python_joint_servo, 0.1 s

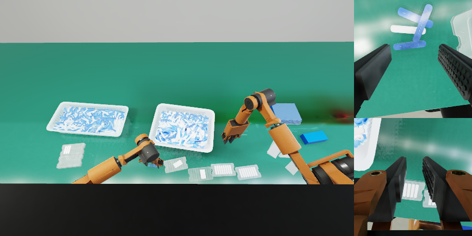R joints 133 -75 -123 -72 33 103 14, 430 -263 134, 0 0 -100, 19 -98 0, 21. L joints -94 -95 146 -83 0 89 -45, 333 135 33, 0 -1 -100, -19 -98 1, 59. Torso joints 67. Base. Camera 60 0 944, 53 0 -85, 0 -100 0
right.servo_j([2.321, -1.304, -2.143, -1.255, 0.578, 1.799, 0.249])
right.gripper.move(0.021)
left.servo_j([-1.632, -1.659, 2.540, -1.447, -0.005, 1.551, -0.782])
left.gripper.move(0.059)
torso.move(0.067)
base.move(0.000, 0.000, 0.000)

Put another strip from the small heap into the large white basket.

right.gripper.move(0.022)
left.servo_j([-1.656, -1.654, 2.559, -1.430, -0.031, 1.547, -0.720])
left.gripper.move(0.055)
